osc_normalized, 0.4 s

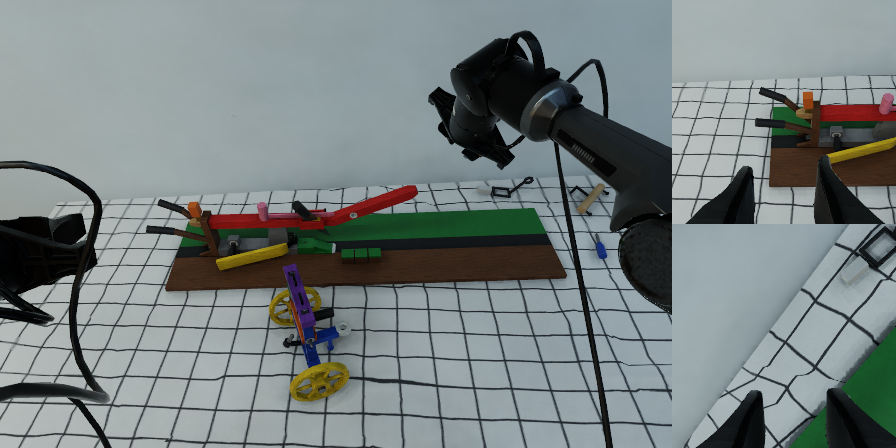R 551 -156 167, 59 -12 -80, -67 -63 -39, 26. L 264 293 293, 89 0 -45, -1 -100 -1, 24. Camera -9 26 550, 72 3 -70, 0 -100 -5

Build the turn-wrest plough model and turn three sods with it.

[0.190, -0.482, -0.320, 0.046, 0.026, -0.359, 0.46, 0.000, 0.000, 0.000, 0.000, 0.000, 0.000, 0.53]
